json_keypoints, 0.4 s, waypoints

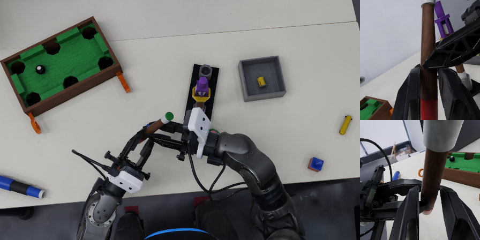R 273 32 160, 34 94 -6, 90 -35 -26, 17. L 266 46 152, 78 -60 16, -51 -76 -40, 18. Camera 75 -3 946, 26 -3 -96, -10 -100 0
{"right": {"points": [231.4, -80.9, 166.5, 256.0, 38.1, 164.7, 289.6, 25.1, 155.0]}, "left": {"points": [171.7, 117.9, 132.8, 256.0, 31.2, 144.2, 275.3, 60.1, 159.2]}}

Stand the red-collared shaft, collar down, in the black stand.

{"right": {"points": [231.2, -79.5, 166.2, 263.2, 36.5, 161.8, 281.2, 29.6, 156.5]}, "left": {"points": [171.7, 117.4, 132.8, 251.6, 23.9, 140.8, 280.0, 67.0, 163.1]}}
